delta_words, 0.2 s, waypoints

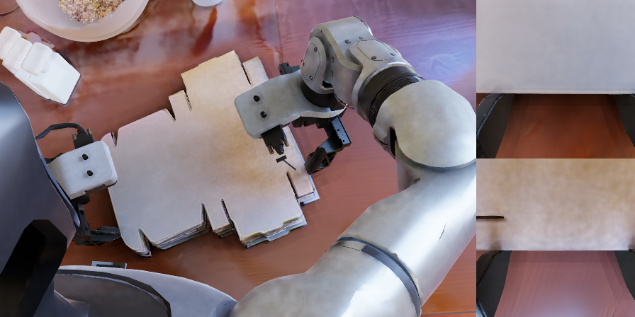R -94 708 272, -38 91 -15, -33 2 94, 81. L -333 708 204, 36 93 12, 33 -1 -94, 81. Camera 721, -22 92 33, 97 23 0

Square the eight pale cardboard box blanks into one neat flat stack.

R left 6 up 4 near 1 ccw 1 tipleft 1 open 1 L right 5 up 5 away 2 tipaway 1 cw 1 tipright 1 open 1
